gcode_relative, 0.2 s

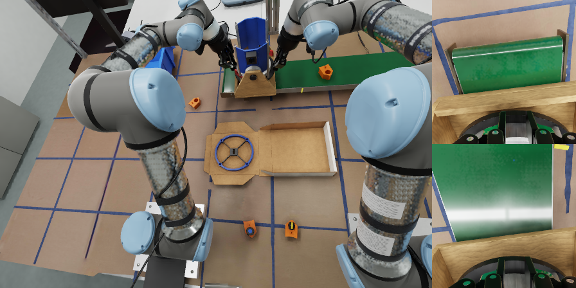R 665 -25 151, 3 31 -95, -99 10 0, 24. L 685 151 149, -3 -30 -95, 99 -10 0, 24. Camera -2 2 859, 40 24 -89, 9 -97 -22

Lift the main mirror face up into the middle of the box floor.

T1 G91 G1 X0.0 Y1.4 Z0.0 A0.0 B0.0 C0.0 S24.0
T2 G91 G1 X-0.3 Y-1.9 Z0.1
